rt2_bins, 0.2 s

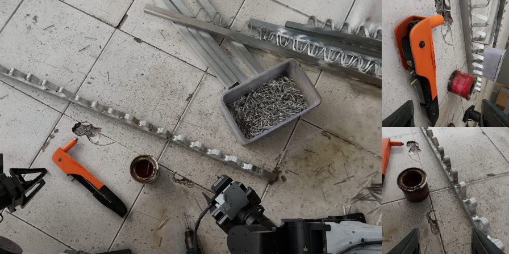R 145 -17 201, 67 50 -55, 61 -79 2, 45. L 241 404 100, 39 -75 -53, 32 -43 85, 59. Camera 109 42 1049, 21 -3 -98, -15 -99 0

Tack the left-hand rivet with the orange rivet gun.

0 128 128 128 128 128 128 139 128 128 128 129 128 128 103
